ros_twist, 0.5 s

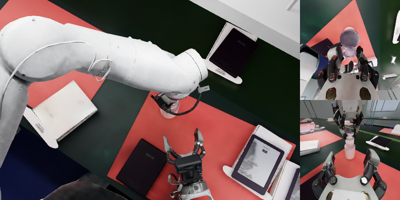R 372 -6 130, 71 70 5, 70 -71 0, 94. L 442 66 143, 2 3 -100, 90 -44 1, 40. Camera 208 -2 1017, 22 14 -97, 53 -85 0

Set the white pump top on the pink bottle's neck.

right_twist: {linear: {x: 0.000, y: 0.000, z: 0.000}, angular: {x: 0.00, y: 0.00, z: 0.00}}
right_gripper: {position: 0.095}
left_twist: {linear: {x: 0.001, y: -0.001, z: -0.001}, angular: {x: 0.00, y: 0.00, z: 0.00}}
left_gripper: {position: 0.051}
